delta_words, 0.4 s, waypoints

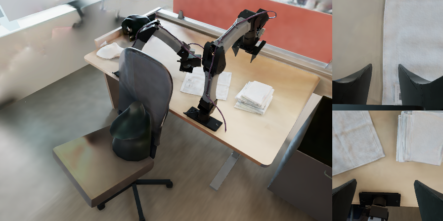R 418 660 1025, 27 90 36, 77 3 -64, 87. L 141 920 1256, 20 67 71, 95 3 -30, 40. Camera 965, 0 73 69, 100 1 0

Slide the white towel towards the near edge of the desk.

L left 1 down 34 tipnear 1 close 1
